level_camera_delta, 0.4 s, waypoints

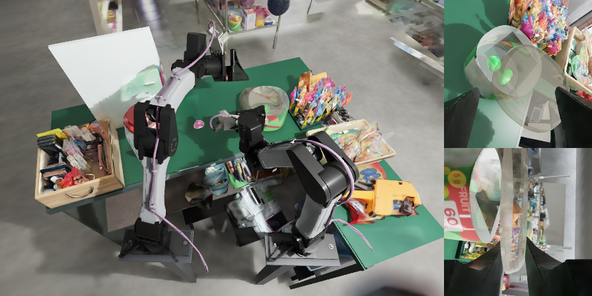R 133 663 598, 11 16 98, 4 -99 15, 20. L 55 599 703, 85 33 41, 53 -56 -64, 86. Camera 834, -1 84 55, 100 1 0

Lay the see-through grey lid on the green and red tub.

R518502542505505497480 L500500500500500500501
